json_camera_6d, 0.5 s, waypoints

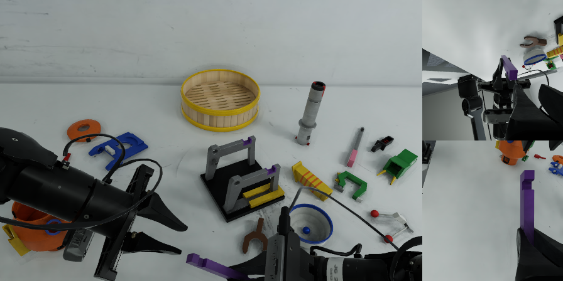R 40 201 447, -81 21 55, 20 -78 59, 12. L -51 131 408, 78 48 40, 21 -81 56, 27. Camera 515, 1 -74 -67
{"right": {"position": [0.040, 0.201, 0.447], "rotation": [-0.552, -0.585, -0.595, 0.195, -0.784, 0.590], "gripper": 0.012}, "left": {"position": [-0.051, 0.131, 0.408], "rotation": [-0.591, 0.351, 0.727, 0.205, -0.806, 0.555], "gripper": 0.027}}

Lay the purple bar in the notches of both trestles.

{"right": {"position": [0.034, 0.188, 0.443], "rotation": [-0.531, -0.580, -0.617, 0.204, -0.795, 0.572], "gripper": 0.010}, "left": {"position": [-0.050, 0.135, 0.409], "rotation": [-0.588, 0.371, 0.719, 0.199, -0.795, 0.573], "gripper": 0.028}}
